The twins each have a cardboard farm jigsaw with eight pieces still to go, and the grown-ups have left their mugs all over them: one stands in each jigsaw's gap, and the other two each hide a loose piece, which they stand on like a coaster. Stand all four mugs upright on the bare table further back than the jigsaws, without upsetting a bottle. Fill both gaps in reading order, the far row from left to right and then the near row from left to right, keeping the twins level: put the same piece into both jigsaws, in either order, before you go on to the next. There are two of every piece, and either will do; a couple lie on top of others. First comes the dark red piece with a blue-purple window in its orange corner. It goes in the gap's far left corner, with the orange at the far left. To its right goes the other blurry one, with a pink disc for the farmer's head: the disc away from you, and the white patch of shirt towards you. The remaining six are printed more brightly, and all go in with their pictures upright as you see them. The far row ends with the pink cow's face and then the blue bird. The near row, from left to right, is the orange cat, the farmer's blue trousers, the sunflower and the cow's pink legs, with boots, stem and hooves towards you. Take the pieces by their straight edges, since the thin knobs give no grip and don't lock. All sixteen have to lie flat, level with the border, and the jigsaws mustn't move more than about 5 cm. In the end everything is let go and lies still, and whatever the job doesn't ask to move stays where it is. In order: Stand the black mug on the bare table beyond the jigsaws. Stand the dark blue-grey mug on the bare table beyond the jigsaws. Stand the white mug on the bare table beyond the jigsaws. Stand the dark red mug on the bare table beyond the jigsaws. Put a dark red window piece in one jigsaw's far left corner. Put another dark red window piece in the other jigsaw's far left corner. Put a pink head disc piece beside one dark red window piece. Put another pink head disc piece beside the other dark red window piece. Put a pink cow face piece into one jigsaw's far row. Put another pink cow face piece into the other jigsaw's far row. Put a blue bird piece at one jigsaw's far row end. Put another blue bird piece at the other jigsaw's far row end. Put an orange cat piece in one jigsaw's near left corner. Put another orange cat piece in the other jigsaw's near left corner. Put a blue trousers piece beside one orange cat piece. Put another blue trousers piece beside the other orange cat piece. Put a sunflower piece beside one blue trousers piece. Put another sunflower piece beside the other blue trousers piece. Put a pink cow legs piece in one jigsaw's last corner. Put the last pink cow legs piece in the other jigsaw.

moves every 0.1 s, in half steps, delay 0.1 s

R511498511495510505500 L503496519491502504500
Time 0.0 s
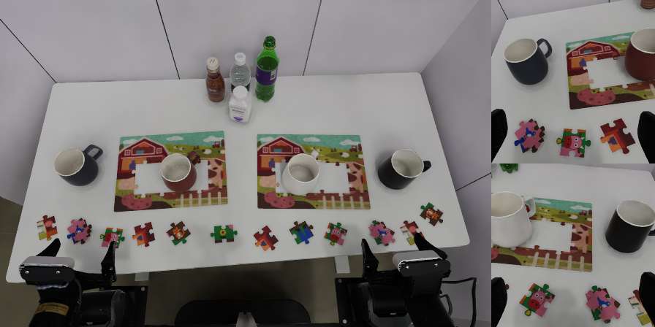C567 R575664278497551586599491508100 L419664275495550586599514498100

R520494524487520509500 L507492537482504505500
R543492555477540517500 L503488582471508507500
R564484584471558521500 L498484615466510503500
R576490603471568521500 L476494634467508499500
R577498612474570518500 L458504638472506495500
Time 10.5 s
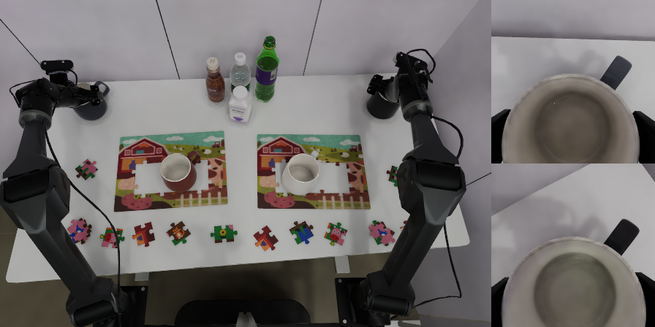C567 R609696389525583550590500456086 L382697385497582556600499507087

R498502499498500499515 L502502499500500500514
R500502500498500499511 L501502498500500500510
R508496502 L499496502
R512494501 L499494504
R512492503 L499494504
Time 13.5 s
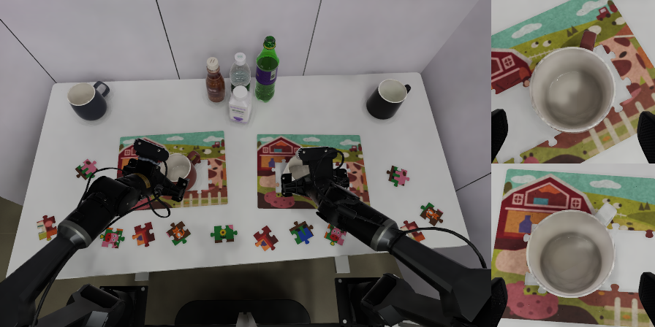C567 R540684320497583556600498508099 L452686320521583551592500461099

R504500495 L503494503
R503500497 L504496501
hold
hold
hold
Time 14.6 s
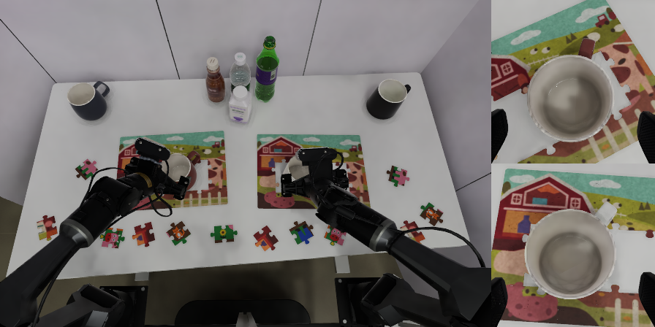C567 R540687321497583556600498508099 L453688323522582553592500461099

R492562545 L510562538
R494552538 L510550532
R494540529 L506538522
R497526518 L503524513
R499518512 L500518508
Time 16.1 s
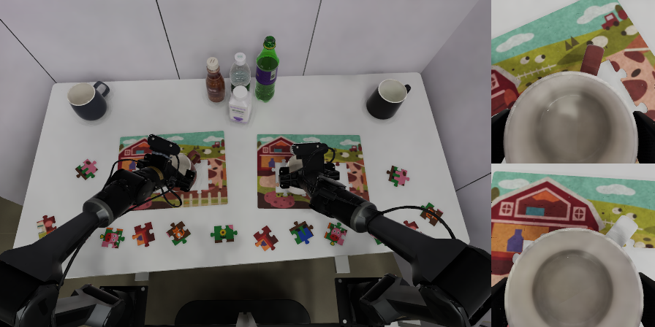C567 R539696328496582556600499508086 L455697329522582552592500461087

R499436520 L508434515
R496434522 L509432519507500498490
R493446517507500504490 L510442517509502496490
R494454513507500504490 L508452515509502496490
R495460511507500504490 L509460513510502494490
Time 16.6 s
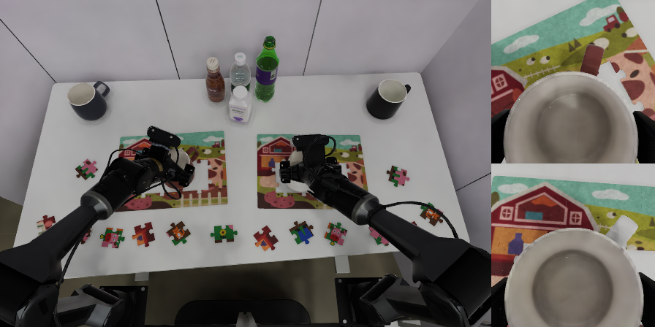C567 R539691330499585553600497507086 L455692330519586548592501461087

R495462511509500505490 L509462511510500494490
R492462512509500506490 L509464511512500495490
R492462512509500506490 L509464513512500495490
R493468511509500505490 L508468510510500494490
R496480507 L506478508507500496490
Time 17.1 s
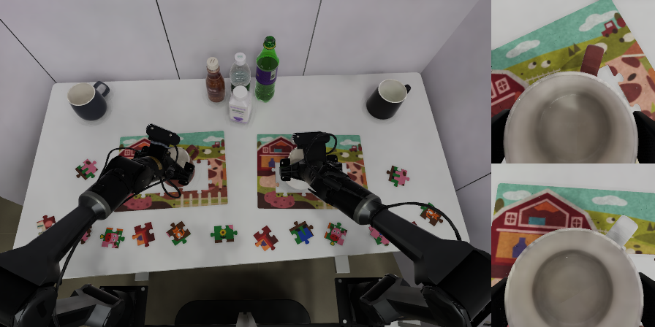C567 R539688331497584555600498507086 L455689331520584550592501461087

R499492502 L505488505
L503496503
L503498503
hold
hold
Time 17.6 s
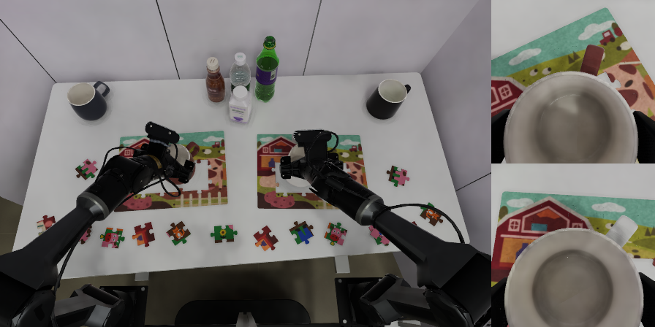C567 R539687331497583556600498507086 L456688331521583551592501461087

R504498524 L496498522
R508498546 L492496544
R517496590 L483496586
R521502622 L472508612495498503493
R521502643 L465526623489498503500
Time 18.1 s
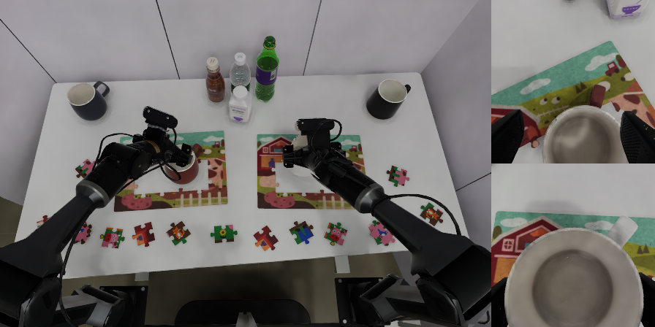C567 R542685343499583556600498505086 L455681346523579558592501462073

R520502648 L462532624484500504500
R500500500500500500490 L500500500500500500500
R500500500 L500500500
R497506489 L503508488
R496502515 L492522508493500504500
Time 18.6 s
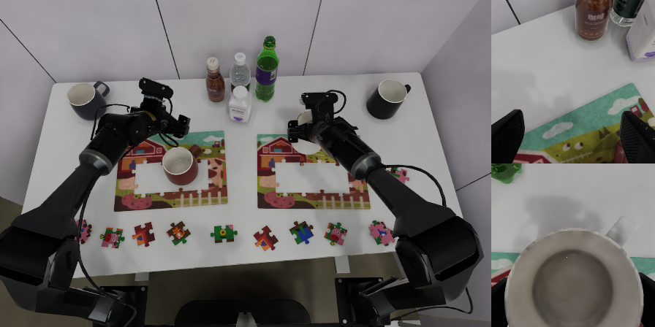C567 R545684354500583556600497505086 L454676359524575562593502463073

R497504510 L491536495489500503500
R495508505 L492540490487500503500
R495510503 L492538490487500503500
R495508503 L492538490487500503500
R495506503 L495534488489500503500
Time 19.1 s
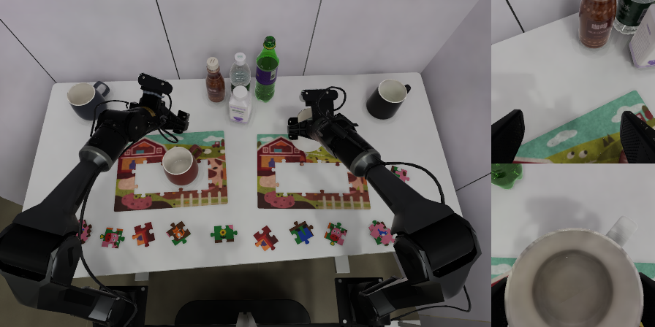C567 R545684355500583556600497505086 L453677360523575561593502463073

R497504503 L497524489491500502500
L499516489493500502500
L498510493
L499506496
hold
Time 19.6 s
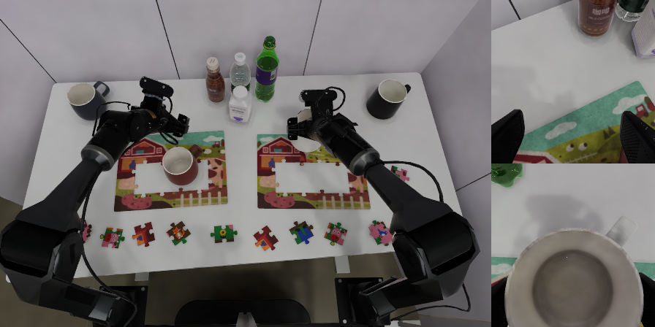C567 R544684356499583556600498505086 L453680359522578558593501462073

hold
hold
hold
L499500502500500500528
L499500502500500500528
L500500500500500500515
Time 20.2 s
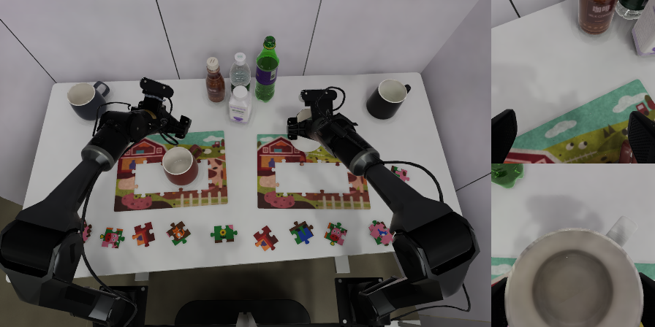C567 R544684356499583556600498505086 L453681358522579558593501463091

hold
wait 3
R502500521 L500500492
R506498545500498500490 L500500484
R515498591499496502490 L500506454498500501500
R521498622 L500504432496500501500
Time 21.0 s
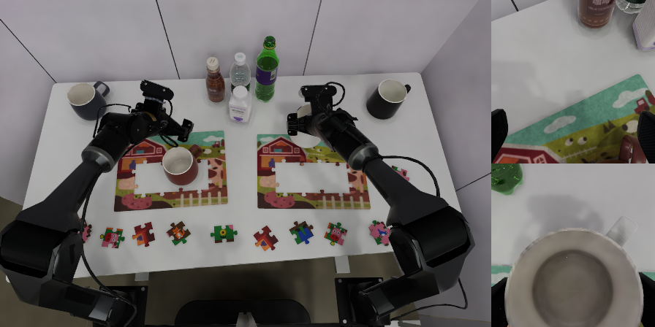C567 R544684361498583556600498506086 L452683356522580556593501463099

R523502637499496502490 L504504410496500501500
R523508635 L506504402496500501500
R517532596 L507502398496500501500
R511554557 L505502398496502501500
R506560522 L504504408496502499500
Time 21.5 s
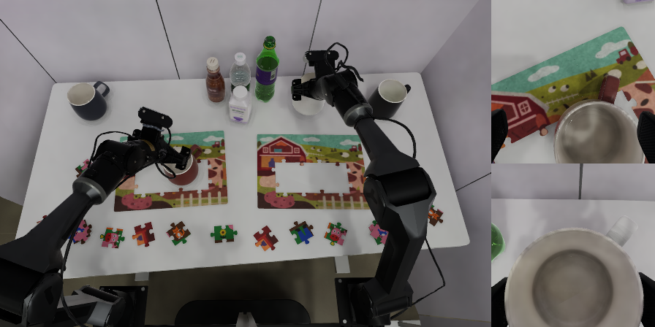C567 R549688387496582557600500507086 L452685337520583552593500463099

R499552512 L506510419496502501500
R496530507 L505510445
R497516503 L504508464
R499510498 L503502482
R500510494 L502498492
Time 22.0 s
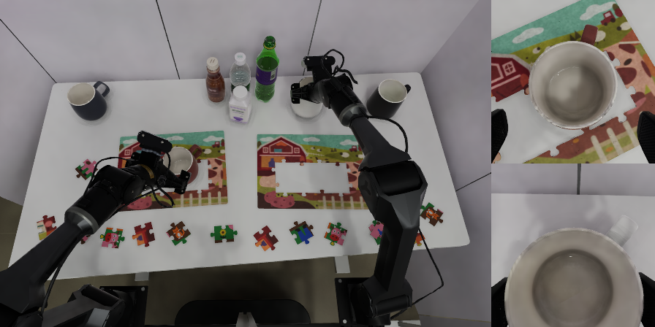C567 R549696390496583556600500508086 L452687324520585549593500462099

R500510494 L502496499
R498510491 L504496499
R500510492 L504494499
R500510492 L504494501
R500510492 L502494501
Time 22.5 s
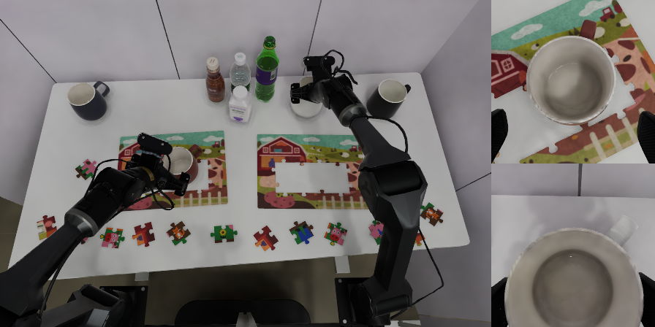C567 R549696390495582557600500508086 L452687323520585549593500462099

R500508492
R502508492
R502508492
R502508494
R502508494
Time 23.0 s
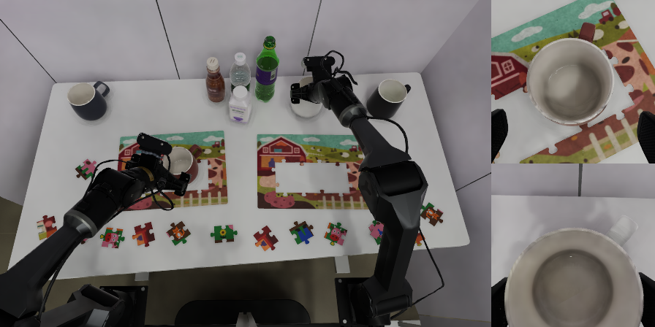C567 R549696390495582557600500508086 L453686323520584550593500462099

R504508495
R502506494
R502506494
R502506494
R502506494
R501504496
R501504498
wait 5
L502506509
L504510516501500498500
L506522531503498497500
L509536542505498497500
L511548544
L511554542
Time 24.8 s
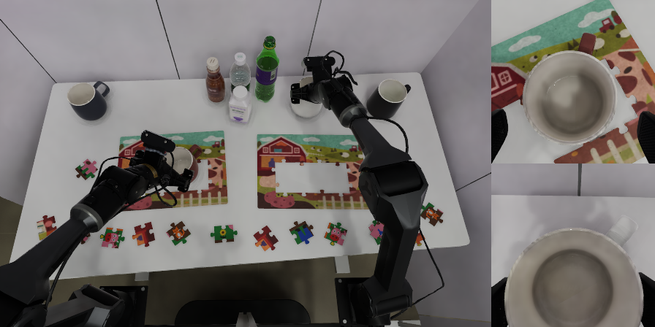C567 R549696390495582557600500508086 L454689327521583552592500462099

L508548533
L503538526
L502524517
L499516512
L498510508498498499473
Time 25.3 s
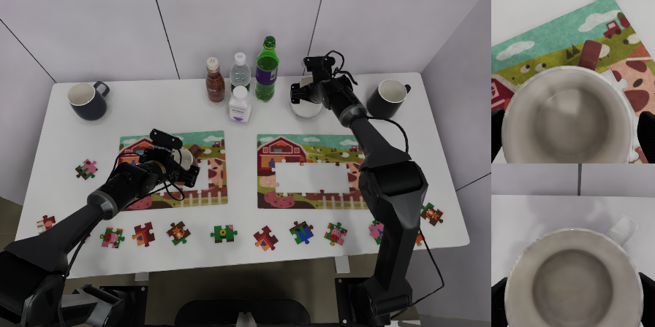C567 R549696390495582557600500508086 L456697332522583552592500462099

L496506505498498499473
L496504505498498499485
L496506505498498499485
L497506503498498499485
L498494506
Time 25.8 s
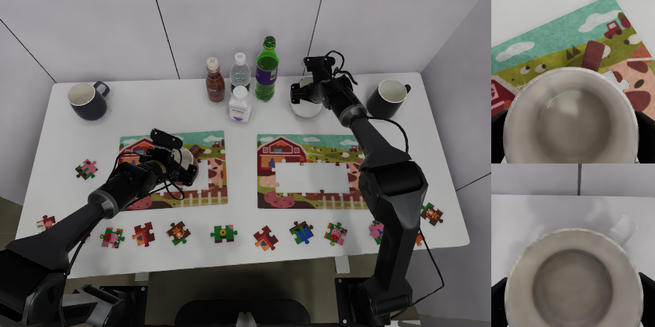C567 R549696390495582557600500508086 L456697333522582552592500461087

L500484508
L503462511
L506440516
L507432519
L509432519507500498490
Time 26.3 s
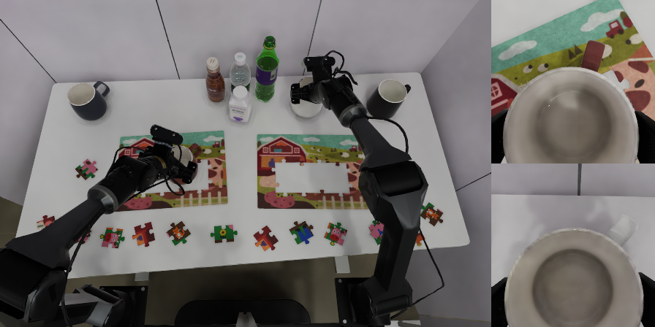C567 R549696390495582557600500508086 L456695333520585549593500462088

L508448515507500498490
L506458510507500498490
L506466510509500496490
L506468508509500496490
L506468510509500496490
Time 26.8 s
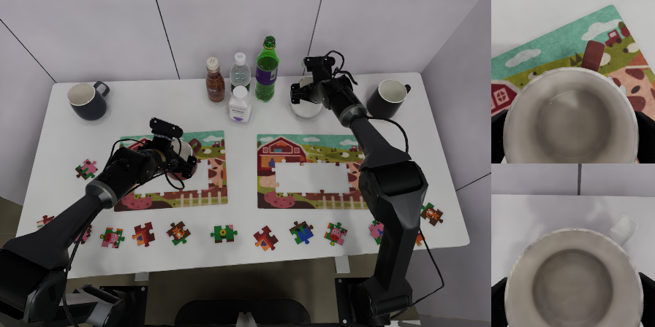C567 R549696390495582557600500508086 L456691335519586548593500462088

L506468510509500496490
L506472508509500496490
L505480505507500498490
L503490503
L501496504
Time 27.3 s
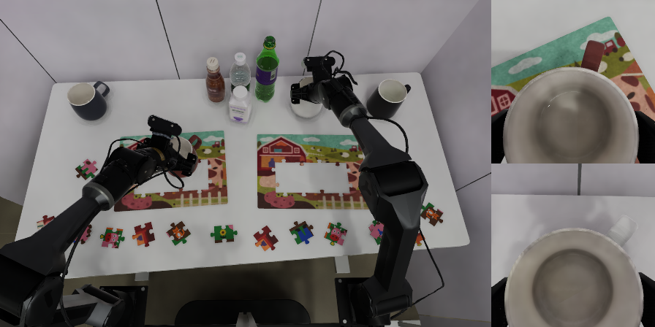C567 R549696390495582557600500508086 L457688335521584551593499463088

L501498504
hold
hold
hold
L495498519
L491498539
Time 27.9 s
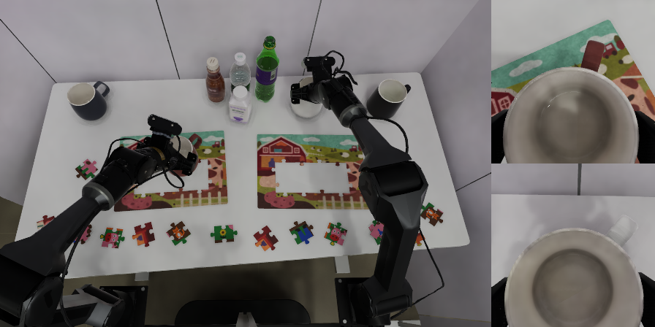C567 R549696390495582557600500508086 L457687336521583552593500463088

L480498580
L471502608
L466506625494500500490
L465506629494500500490
L465506629492500500490
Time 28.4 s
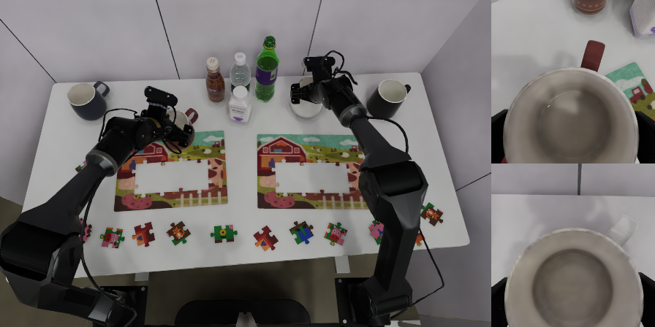C567 R549696390495582557600500508086 L452685360520582554593501463088

L465506627492500498490
L468514618492500498490
L471524606492500498490
L479546571492500498490
L488564538492500498490
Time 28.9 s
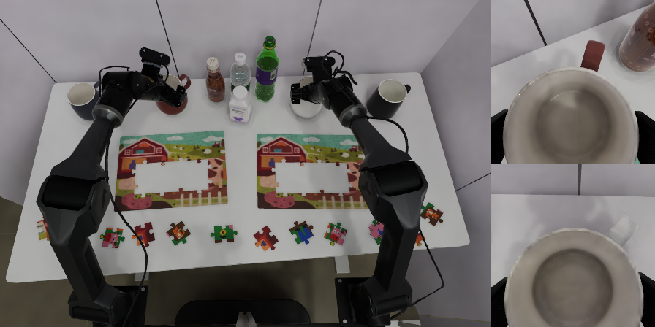C567 R549696390496582557600500508086 L446687384520582554593501464088

L495564511492502498490
L501554504
L500534500
L501524498
L499518496
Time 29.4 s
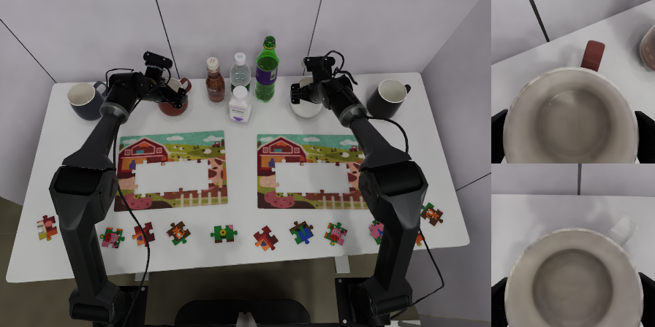C567 R549696390496582557600500508086 L445696388520583551593501463088

L499512496
L499512496
L500510494
L500510494
L500510494
L500510494
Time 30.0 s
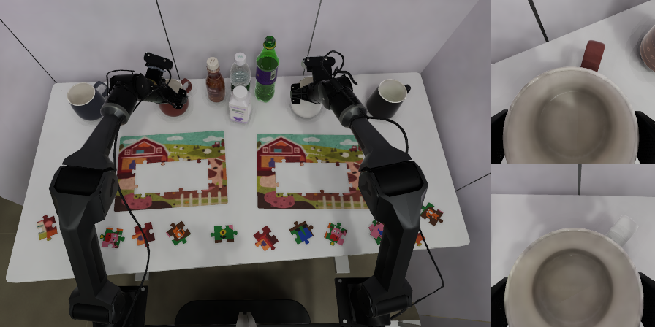C567 R549696390496582557600500508086 L445697388520583552593500463088

L500508494
L500508494
L500508494
L500508494
L499508496
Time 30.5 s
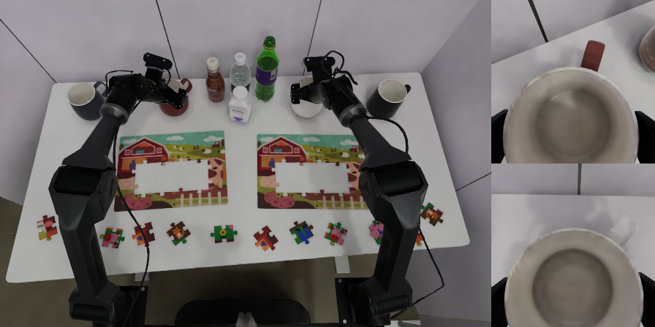C567 R549696390496582557600500508086 L445697388521583552593500463088

L499506496
L499506496
L499506496
L499506496
L499506496
L499506496
L499506496
L499504496
L499504496
L499504498
L501504498
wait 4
R500500500500500500515 L501502498500500500514
R500500500499500502515 L501502498500500500513
R500498500500498500511 L500502500500500500510
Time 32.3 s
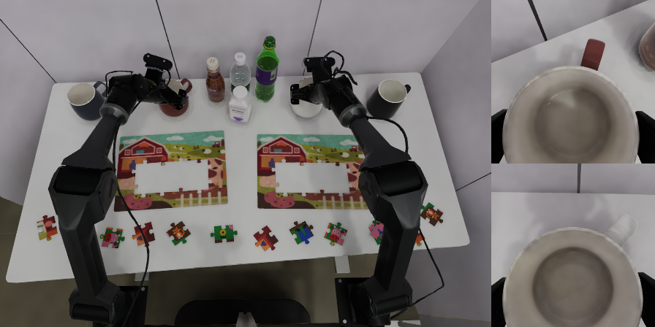C567 R550697389496583555600500508094 L445698387521584551593499463094

R498486508 L500492508
R496482507506498502500 L499490510506498500500
R496482507506500502500 L499490510
R498472499506500502500 L497480503
R500462492506500502500 L495472495
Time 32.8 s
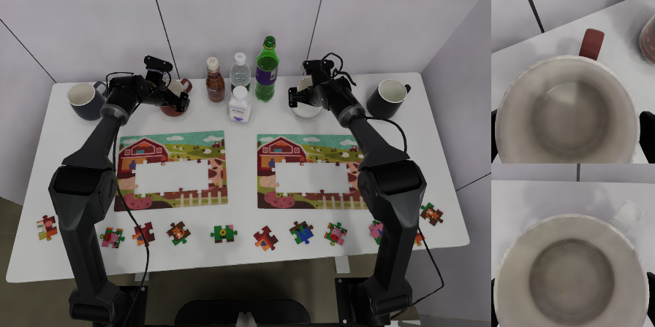C567 R550699388496584554600499508099 L445699386521584550593499463099

R499440466504496501500 L488452476
R498428446501492498500 L484438460
R483446408493468481500 L479448426488492497500
R465472377484446469500 L479466395476488496500
R450498356476424458500 L480492368464480494500
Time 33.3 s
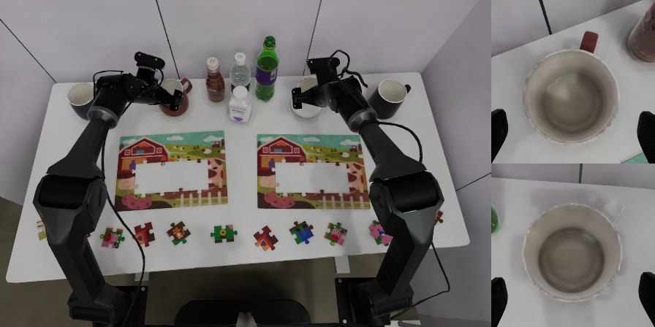C567 R549688379495584554599495517099 L443688379521584551594498465099

R444510348474416458500 L481508356460476495500
R446512347474410460500 L480518352459472497500
R446514347475408462500 L478520351459472499500
R448520347475408468500 L480526352458472501496
R448526347476408473500 L482530352458472503500
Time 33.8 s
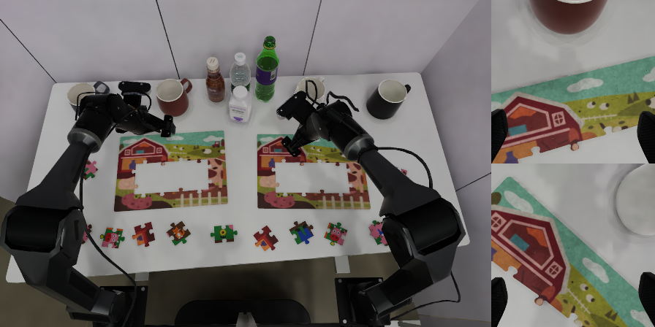C567 R538689350492593535568479571099 L439689350517593531598487486099

R450534350477406477490 L484540353460472504490
R449538351479406480490 L484546355459472505492
R451546352479406484486 L483552357461474506486
R452552354478408488491 L484558359462474508490
R454554357479410492488 L484560361464474509485
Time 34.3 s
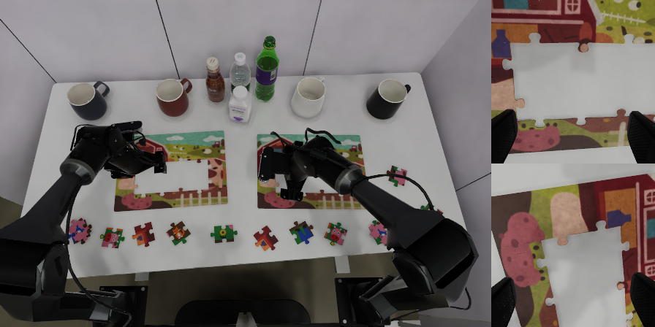C567 R527697320490599514507487599084 L436696321512599509599487510082

R451554358480410497491 L483562363464474511489
R454548371484416504491 L484554375468476510489
R455542382486422507495 L485546388472480511494
R468530413490444506500 L487532418481486509495
R477520438493460504500 L489522441485492508500
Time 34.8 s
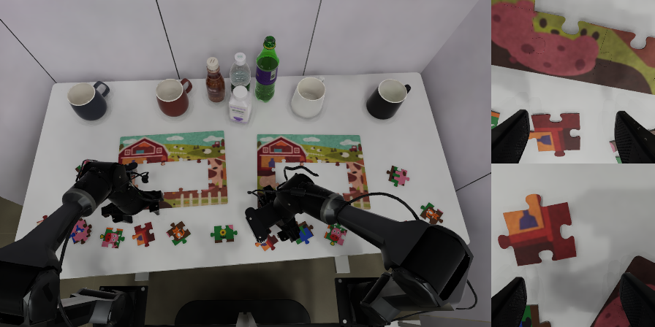C567 R518707293488599494450499587070 L434706296507599489595497530064

R489512466495480503500 L492512469492496506500
R495508480496490501500 L494506484
R501506488 L496504491
R503506490 L496504493
R503506490 L496504493
